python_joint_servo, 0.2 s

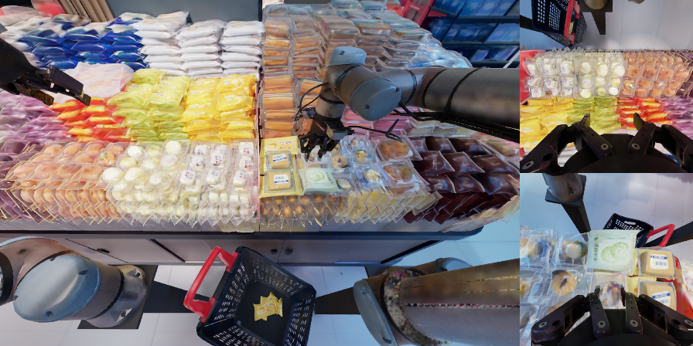R joints 102 -92 112 -106 -86 5, 393 -182 348, -8 5 -100, -14 99 6, 42. L joints 71 -126 113 -102 -81 -16, 374 479 569, 46 1 -89, 0 100 1, 88. Camera -44 1 813, 62 1 -79, 1 -100 0
right.servo_j([1.780, -1.603, 1.956, -1.846, -1.501, 0.080])
right.gripper.move(0.042)
left.servo_j([1.242, -2.198, 1.971, -1.785, -1.413, -0.280])
left.gripper.move(0.088)

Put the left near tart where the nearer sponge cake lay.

right.servo_j([1.786, -1.576, 1.989, -1.909, -1.493, 0.114])
right.gripper.move(0.041)
